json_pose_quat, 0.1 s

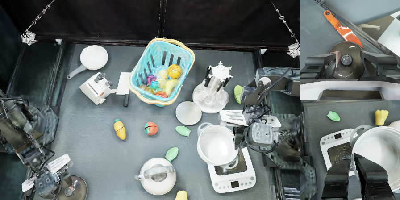R -84 -230 216, -54 5 -84, 6 100 2, 4. L -221 284 64, -52 -41 -75, -65 76 2, 41. Camera -301 15 917, 44 2 -90, 5 -100 1
{"right": {"position": [-0.084, -0.230, 0.216], "rotation": [0.282, -0.027, -0.959, -0.019], "gripper": 0.004}, "left": {"position": [-0.221, 0.284, 0.064], "rotation": [0.335, 0.326, -0.877, 0.111], "gripper": 0.041}}

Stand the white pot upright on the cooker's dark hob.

{"right": {"position": [-0.074, -0.289, 0.163], "rotation": [0.294, 0.006, -0.956, 0.005], "gripper": 0.000}, "left": {"position": [-0.217, 0.285, 0.061], "rotation": [0.331, 0.330, -0.877, 0.110], "gripper": 0.042}}
